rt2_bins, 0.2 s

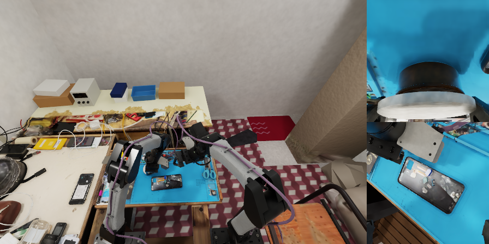R 286 -35 193, 14 53 -83, 47 -78 -42, 89. L 339 158 38, -9 41 -91, -99 -10 5, 67. Camera -123 -26 888, 69 -2 -72, -4 -100 -1

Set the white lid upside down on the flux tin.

0 128 128 128 128 128 128 1 128 129 126 139 129 129 81
